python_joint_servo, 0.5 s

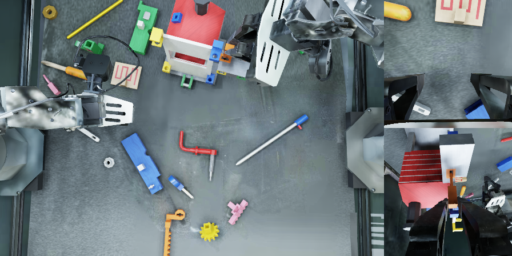R joints -28 -5 14 10 51 163, 185 -72 226, 11 49 -87, -97 26 2, 11. L joints 13 0 43 14 45 -81, 96 204 43, 17 0 -99, -10 -99 -1, 61. Camera 2 -2 719, 8 1 -100, -1 -100 -1
right.servo_j([-0.485, -0.079, 0.247, 0.167, 0.895, 2.847])
right.gripper.move(0.011)
left.servo_j([0.223, -0.003, 0.756, 0.249, 0.791, -1.409])
left.gripper.move(0.061)

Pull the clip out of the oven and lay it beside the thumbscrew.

right.servo_j([-0.487, -0.089, 0.239, 0.174, 0.896, 2.842])
right.gripper.move(0.000)
